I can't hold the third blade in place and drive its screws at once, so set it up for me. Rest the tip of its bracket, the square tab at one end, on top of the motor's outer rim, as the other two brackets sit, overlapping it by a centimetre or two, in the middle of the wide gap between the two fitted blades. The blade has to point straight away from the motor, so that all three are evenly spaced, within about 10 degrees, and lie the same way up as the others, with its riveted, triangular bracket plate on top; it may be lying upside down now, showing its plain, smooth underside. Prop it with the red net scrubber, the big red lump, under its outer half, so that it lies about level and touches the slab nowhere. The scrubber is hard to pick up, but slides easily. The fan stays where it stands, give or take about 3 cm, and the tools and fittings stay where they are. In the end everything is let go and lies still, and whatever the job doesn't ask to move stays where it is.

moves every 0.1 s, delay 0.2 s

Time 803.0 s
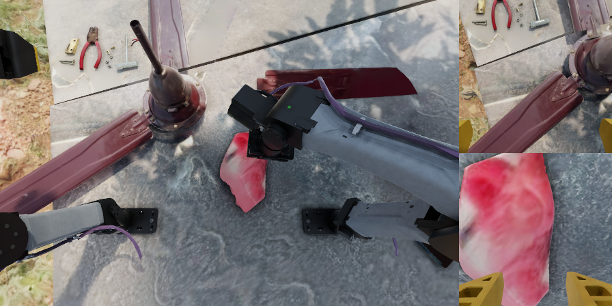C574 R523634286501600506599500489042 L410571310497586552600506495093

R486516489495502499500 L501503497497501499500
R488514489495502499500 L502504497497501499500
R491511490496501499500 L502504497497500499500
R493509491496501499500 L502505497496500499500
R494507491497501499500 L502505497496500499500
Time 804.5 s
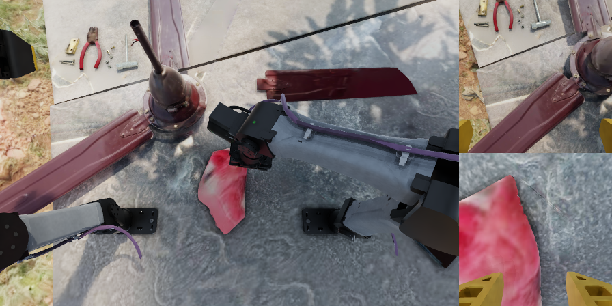C574 R513643283499600500599501486042 L409570310497585552600507495093

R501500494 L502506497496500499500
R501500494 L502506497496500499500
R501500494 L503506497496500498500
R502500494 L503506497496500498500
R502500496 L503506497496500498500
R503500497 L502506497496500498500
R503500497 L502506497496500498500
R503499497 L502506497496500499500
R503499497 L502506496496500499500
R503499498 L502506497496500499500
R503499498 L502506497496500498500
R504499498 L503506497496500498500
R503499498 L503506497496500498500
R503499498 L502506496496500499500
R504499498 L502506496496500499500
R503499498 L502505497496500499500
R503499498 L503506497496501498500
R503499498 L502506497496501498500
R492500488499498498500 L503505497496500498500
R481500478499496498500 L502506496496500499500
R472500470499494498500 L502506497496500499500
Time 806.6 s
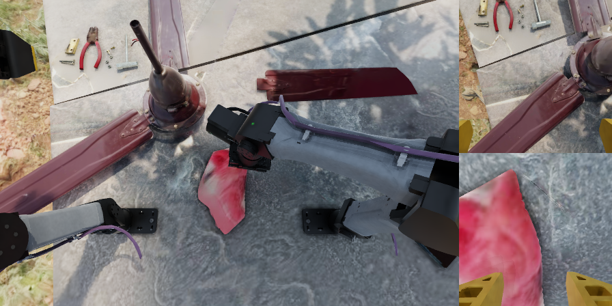C574 R512644281499600500599501486042 L409570310497585552600507495093

R470499470499495498500 L502506497496500499500
R471499471500496498500 L502506497496500498500
R472499472500497498500 L502506497496500498500
R484506481 L503506497496500498500
R496514492 L502506497496500499500
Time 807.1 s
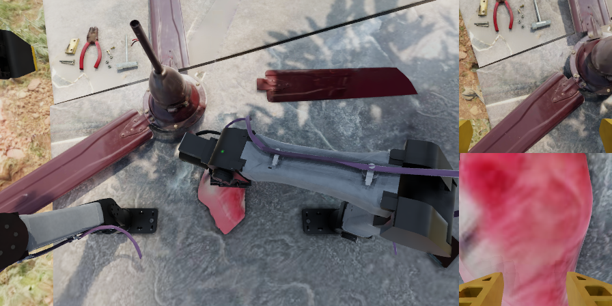C574 R499644270499600499600501496042 L409570310497585552600507495093

R504520500500502498500 L502506496496500499500
R504525503 L502506497496500499500
R504523503 L502506497496500498500
R502518503 L502506497496500498500
R510512507500502500500 L503506497496501498500
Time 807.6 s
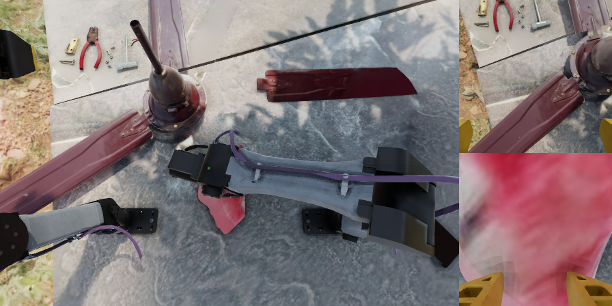C574 R497649265501600499600499498042 L409570310497585552600507495093

R519510510500504500500 L502506497496500499500
R530509513500505500500 L502506497496500499500
R541509518501506499500 L502506497496500499500
R551509523502507496500 L502506497496500498500
R559509524502507493500 L502506497496500498500
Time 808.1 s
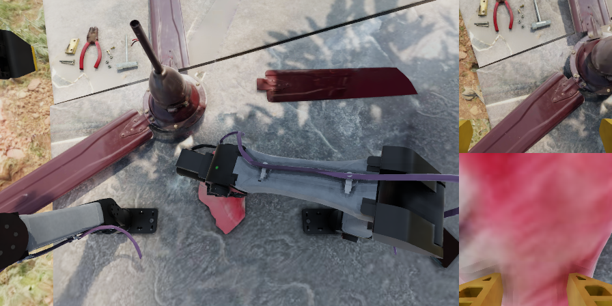C574 R499651266497600497600503495042 L409570310497585552600507495093

R550508518502504492500 L502506497496500498500
R553508516502504491500 L502506497496500499500
R557508516502503491500 L502506497496500499500
R556507515502504491500 L502506496496500499500
R558508514501504490500 L515512492496505498500
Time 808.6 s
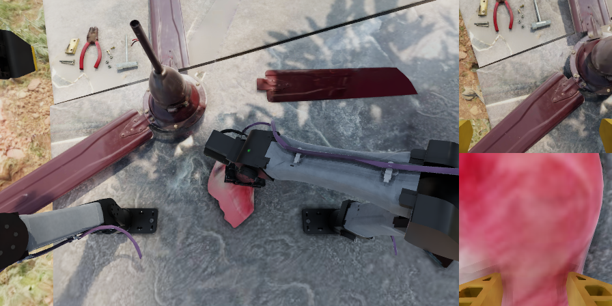C574 R510651273493600497599507486042 L409570310497585552600507495093

R556508512501503490500 L529518488495509498500
R559508512501503491500 L539524484495512498500
R551508509501502491500 L531518488497509498500
R550508508500502490500 L529516492500507498500
R550508507500502490500 L530517496501508498500
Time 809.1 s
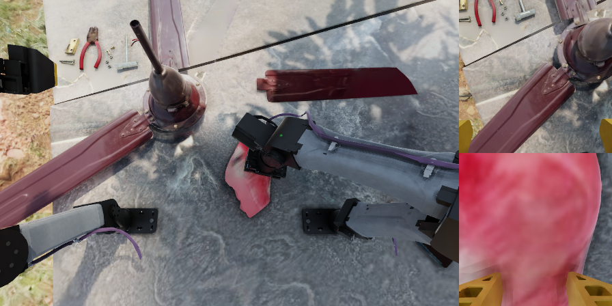C574 R522651279492600498597507479042 L416574307502587549599505487093

R556507509500503491500 L538520497501511498500
R551507505500502490500 L528512504504507498500
R550508504499502490500 L528510508506506498500
R550507503499502490500 L531511510507507498500
R556507504499503490500 L539513510508509497500
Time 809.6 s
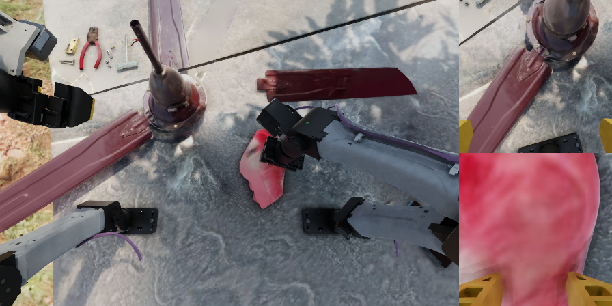C574 R534651285491600499596508473042 L430582297511591540596502471093

R549507500499502490500 L531507517510506497500
R547508498498501489500 L532505520512505496500
R547507498497501489500 L537506521512506495500
R552506500497502490500 L545510517512509494500
R546507496497501490500 L537506520512505493500
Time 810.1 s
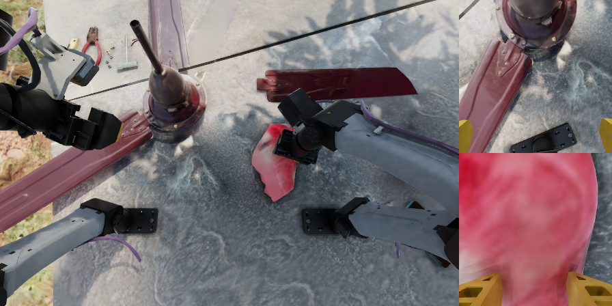C574 R544651290491600501594509468042 L441589291515593533591500458093

R543507494497500490500 L539506522512505492500
R541507493497500490500 L544507523512506492500
R544506495497501491500 L553511520511510492500
R538507493497501491500 L544507522511507492500
R535507492497500491500 L546508527511507491500
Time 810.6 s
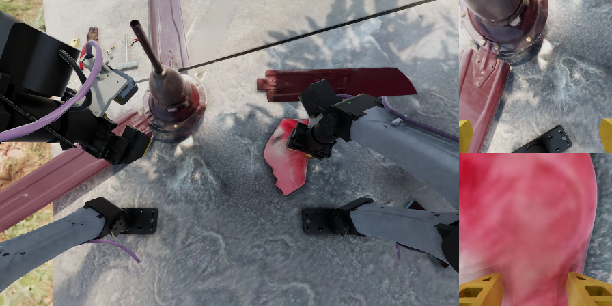C574 R554651294492600501593508464042 L452596288519594529584500445093

R533507492496500491500 L550511531510508491500
R536506493496501491500 L558516531509512491500
R532506492496501491500 L551511529509509491500
R526506491496500491500 L552510531509511490500
R521506489496499491500 L554510532509513490500
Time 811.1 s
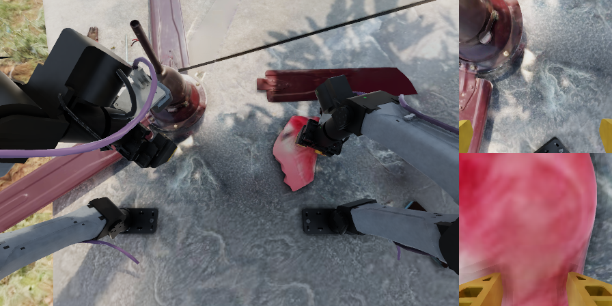C574 R561651296492600502592508461042 L463602289523594526576499435093

R520506489496499491500 L561515534509516490500
R519506489496500491500 L554512529508514490500
R519492489496500491500 L555512529508515489500
R519478489496500491500 L556512529508516488500
R519465489496500492500 L563516531508519489500
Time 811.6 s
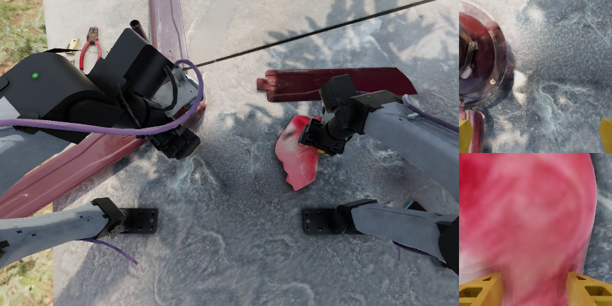C574 R562651296492600502592508461042 L474608295526594523568499426093

R515467492498500494500 L556510528508516488500
R514463495501498495500 L557507528509516487500
R515461494502497495500 L560503530509517486500
R516454497503496496500 L566506533509519486500
R514462497503497496500 L559503530509516486500
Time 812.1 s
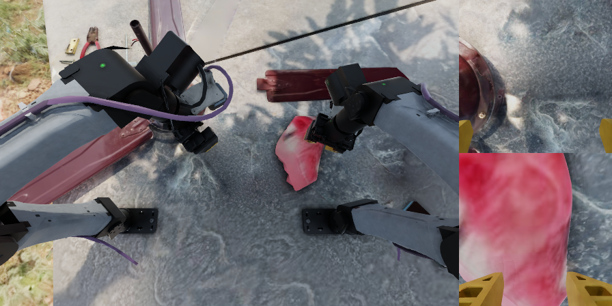C574 R564641296497600499592502461042 L485617300529594516555497417093

R517464498504495496500 L556505531509515486500
R520466498505493495500 L556505534509516485500
R523459503509491494500 L561508540509517485500
R519466503509492495500 L552507534509514486500
R520466503509491495500 L548508536508514486500
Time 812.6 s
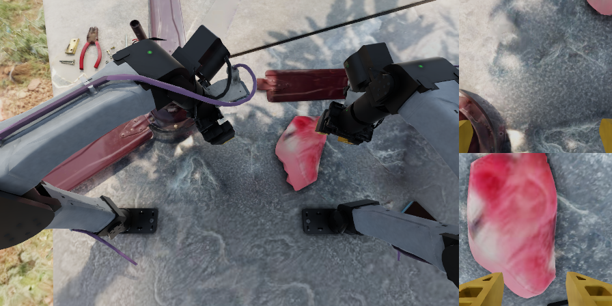C574 R568628298498600505594503465042 L497624307533594510541495409093

R522467504509490494500 L545507540509513485500
R524461508511489494500 L547511549509514484500
R519467505510491494500 L539510542508511485500
R519467505510490494500 L537511543508511485500
R520466504511490494500 L537509546508511485500
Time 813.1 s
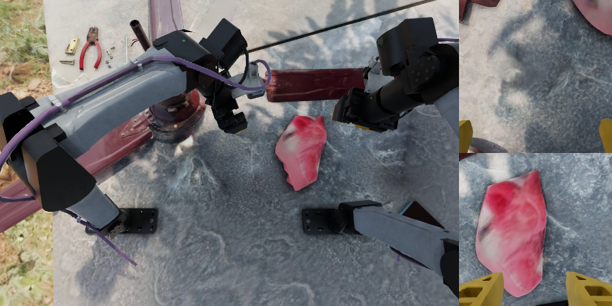C574 R573616302500599516596505474042 L506631316538592505528494404093

R523460508513489494500 L539512553509512484500
R518466506511491495500 L533511544508510485500
R516466506511490495500 L531514541507510486500
R516465506511489496500 L533513543507511486500
R517461508513489496500 L535515548508511485500
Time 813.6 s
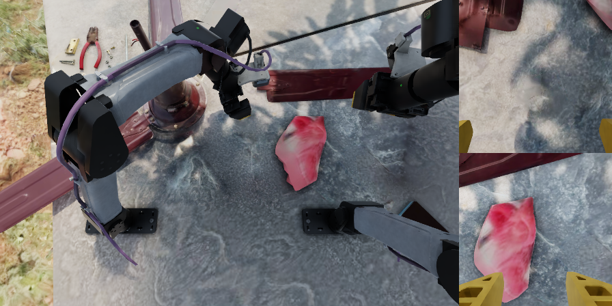C574 R579605306502596527599503483042 L512637328543590501519492402093

R513467507511490497500 L528516539506510488500
R510473506509490497500 L523517531504509489500
R508477505508491498500 L523513527504509490500
R509478506508492498500 L522512526504508490500
R507481506507493498500 L519512523503507491500
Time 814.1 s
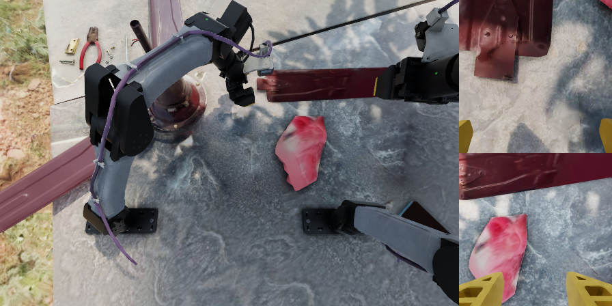C574 R584594309502592538600501492042 L518642341550587501510495401093

R506483505506494498500 L516513520502506492500
R505485505505494498500 L515513517502505492500
R505486504505495499500 L515512515502505492500
R505487504505496499500 L515512515502505492500
R505487504505496499500 L516511516503505492500
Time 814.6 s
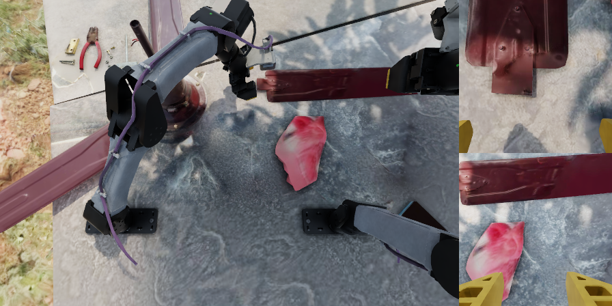C574 R586589311501590543600500498042 L521644347552585499505496400093

R505486504506496499500 L515512516502504492500
R504488503505497499500 L513512513502503493500
R503491502505497499500 L512511511502503493500
R502492502504498499500 L511509509502503493500
R503493502504498499500 L512508509502502493500
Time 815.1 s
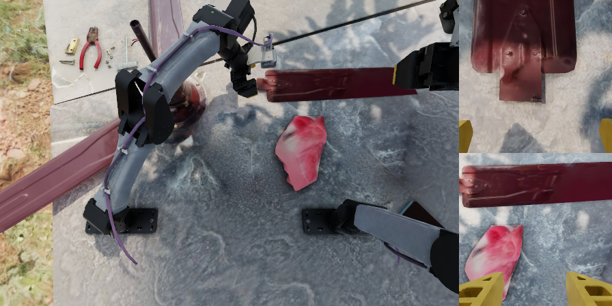C574 R588587312500589545600500501042 L522646349553585497502496400093

R503493502504499499500 L512508510503502493500
R503493502504499499500 L512509510503502493500
R503493502504499499500 L512509511503502493500
R503493502504499499500 L512509510503502493500
R503493502504499499500 L512509511503502493500
R503493502504499499500 L513509510503502493500
R503493502504499499500 L512509510503502493500
R502493502504499499500 L513508510503502493500
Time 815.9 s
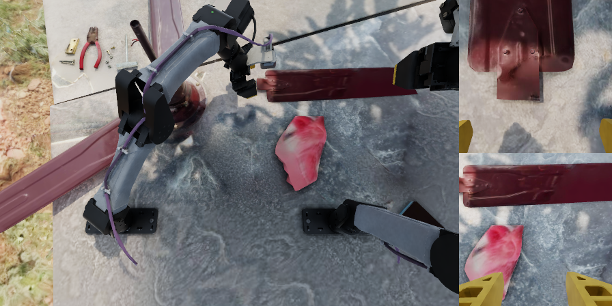C574 R588587312500589545600499502042 L522646349553585497501495400093

R501493502504499499500 L513509510503502493500
R500494502503499499500 L512509511503502493500
R500494502503500499500 L512509511503502493500
R500494502503500499500 L513509510503502493500
R501495502503500500500 L512509511503502493500
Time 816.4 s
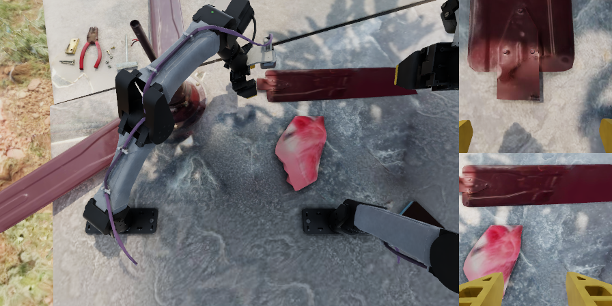C574 R588586312500589545600499503042 L522646349553585497501495400093

R501495502503500500500 L513509511503502493500
R500495502 L513509510503502493500
R500495502 L513509511503502493500
R500495502503500499500 L512509510503502493500
R500495502 L513509510503502493500
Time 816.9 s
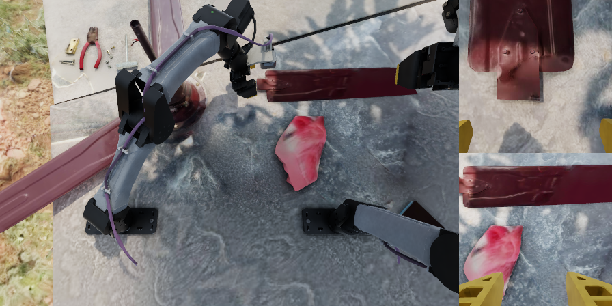C574 R588586312499589546600499503042 L522646349553585496501495400093

R500495502 L512509510503501493500
R500495502 L512509510503501493500
R500495502 L512509510502501493500
R501495502 L512509510502502493500
R501495502 L512509510502501493500
R501495502 L515510512503501492500
R501496501 L517512512503501492500
R501496501 L519514513503501491500
R501496501 L521516513503501491500
R501497501 L523515514503501490500
R501496501 L525513515504500489500
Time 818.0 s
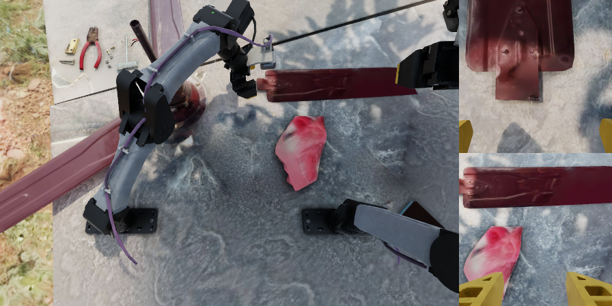C574 R588586312500589546600499503042 L522647349553585496501494400093

R501496501 L527510515505500489500
R501497501 L527509515505500489500
R501497501 L527512515505500489500
R500497501 L527513516505500488500
R500497501 L528513515505500488500
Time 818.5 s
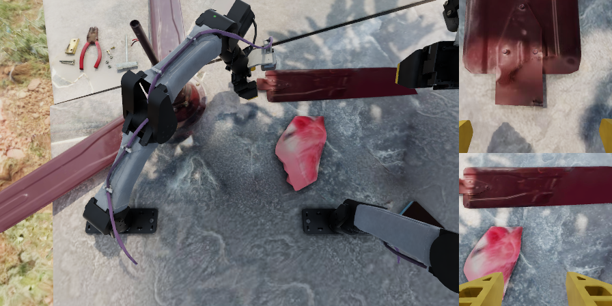C574 R588586312500589546600499503042 L523650350554584496502493400093

R500497501 L528513514505500488500
R501497501 L527517512504501489500
R501497501 L526519511503501490500
R501497501 L525522509503501491500
R501497501 L525519509504501490500
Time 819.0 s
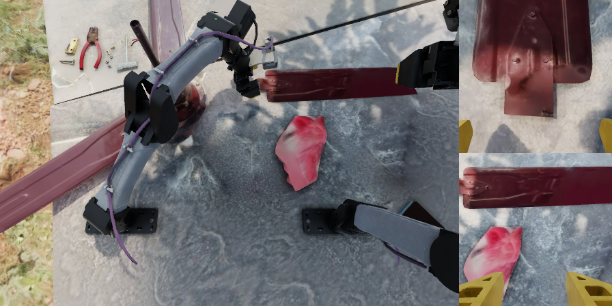C574 R588586312500589546600499503042 L525651352556583498504495400093

R501497501 L525514509505502490500
R501497500 L524515508505502490500
R501498500 L523515507505502490500
L522518506504502491500
L522517506504502491500
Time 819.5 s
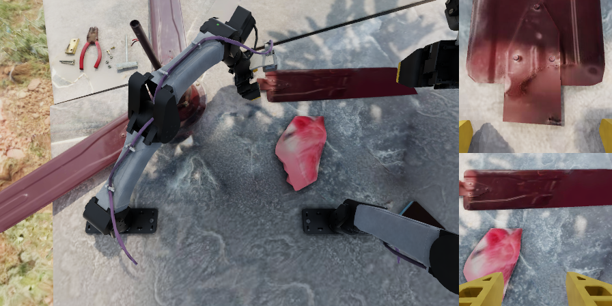C574 R588585312500588548600499503042 L526655353557582498505494400093

L522515506505502491500
L522518505504502491500
L521519504503502492500
L518522502502502493500
L517525501502502494500
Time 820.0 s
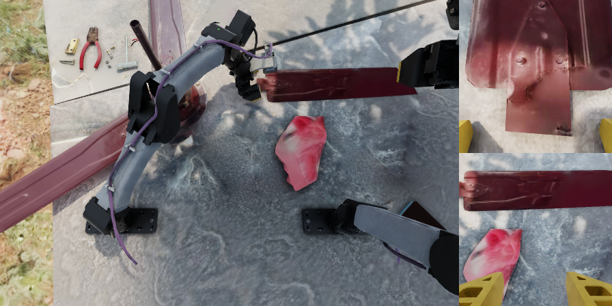C574 R588585312500588548600499503042 L527658354559581499504496400093

L517528501502502494500
L516530499501502495500
L514530498500502496500
L500500500500500500500
hold
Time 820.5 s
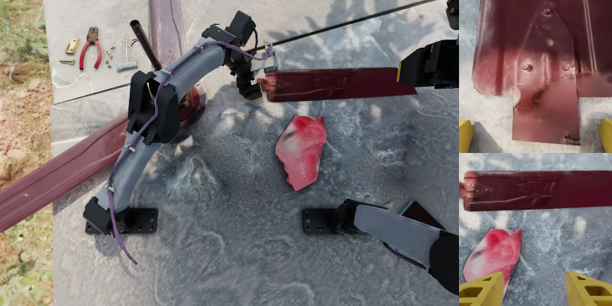C574 R588585312500588548600499503042 L528658355561579501504499400093

hold
L505501501
L506501501
L505501502
L505501504502500498500
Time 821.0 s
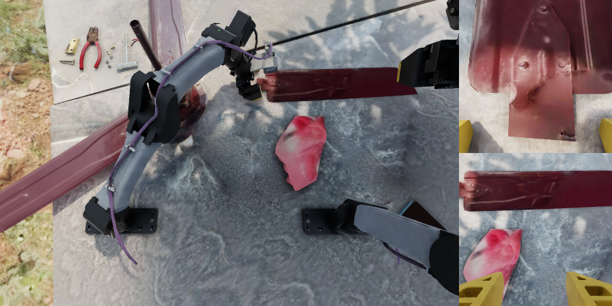C574 R588585312500588548600499503042 L527658354560580500503497400093

L505501504502500498500
L512498501503501497500
L518496499503502495500
L517495500503502495500
L521496499504502495500
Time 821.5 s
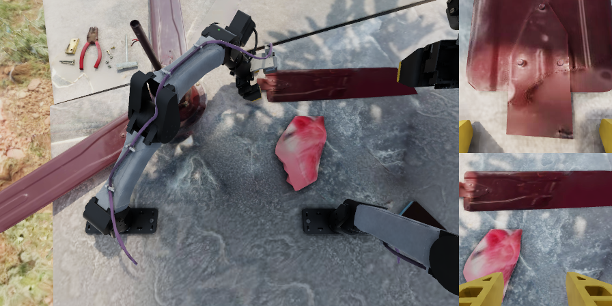C574 R588585312500588548600499503042 L527658354559581499503497400093

L524497499504501495500
L526498500504501494500
L525498502505501494500
L521503505505500494500
L517509506504500495500
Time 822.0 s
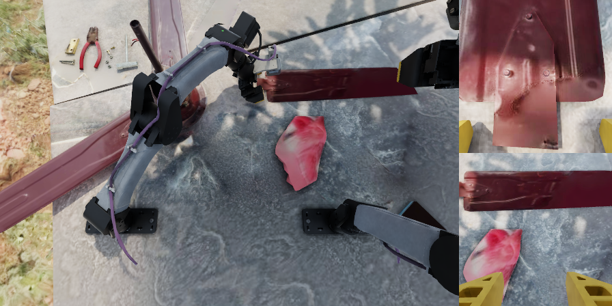C574 R588585312500588548600499503042 L530657351559581498502496400093

L515513507504500495500
L515512507504500495500
L515512507504501495500
L515512507504501495500
L515512507504501495500
L515512507504501495500
L515512507504501495500
L515512507504501495500
L515509508505501494500
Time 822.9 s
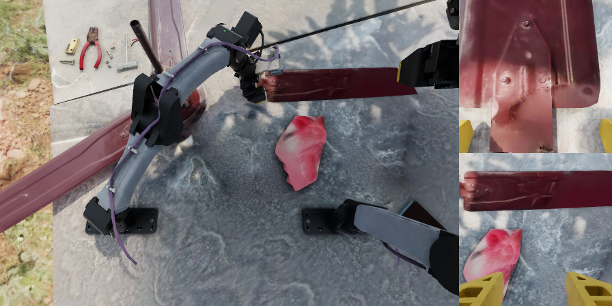C574 R588585312500588548600499503042 L530656351559581498503496400093

L514506507504500495500
L510506505503500496500
L507505503502500497500
L506505503501500497500
L506505503
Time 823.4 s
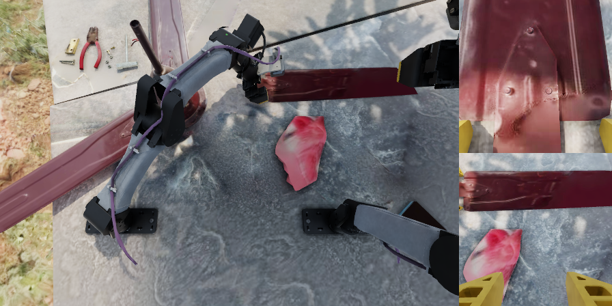C574 R588585312500588548600499503042 L533658352560580500502498400093

L506505503
L506505503
L506505503
L506505503
L505505502
L503505500
L502505500
L499502501500500499477
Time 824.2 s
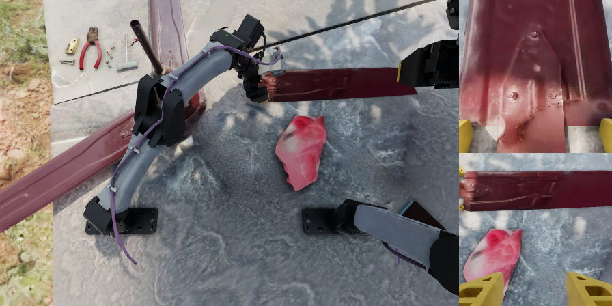C574 R588585312500588548600499503042 L534658353562579501502499400093

L495500501500500499477
L493501501500501499487
L490501501
L490503501
L491505500
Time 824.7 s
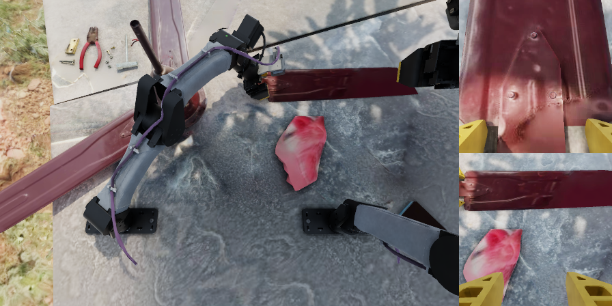C574 R588585312500588548600499503042 L534658353563578501502499400071

L492505499
L492505498
L492505498
L492505498
L491505499
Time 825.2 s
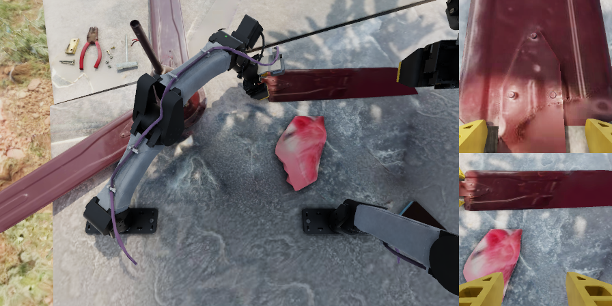C574 R588585312500588548600499503042 L534658353564577501501500400071

L491505499
L491505499
L492505498
L490497499
L488489500
L488489499
L490489500
L490492500
L490495500
L490498500
L490501500
L490504500
L489505499
L489505499
L489505499
L489505499499499503500
L489505499499499503500
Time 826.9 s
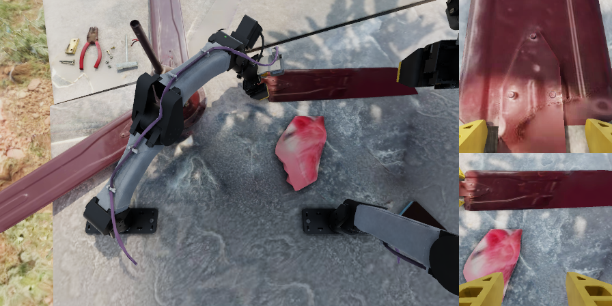C574 R588585312500588548600499503042 L534658353565576500501500400071

L489505499499499503500
L489505499499499504500
L489505499499500504500
L489505499499500504500
L489505499499499504500
L490504500500499503500
L490505500500499503500
L489505499499499504500
L489505499499499504500
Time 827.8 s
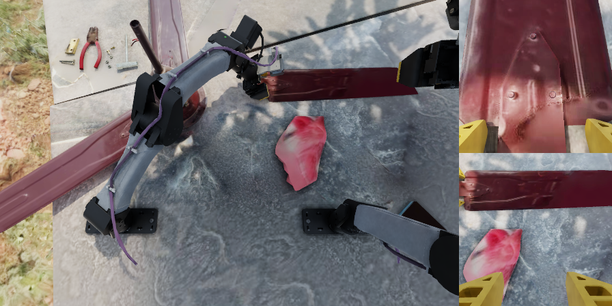C574 R588585312500588548600499503042 L534658353565576500501500400071

L489505500499499504500
L489494500499499504500
L489483499499499504500
L489475500500499504500
L489468502
L492473505
L494482504
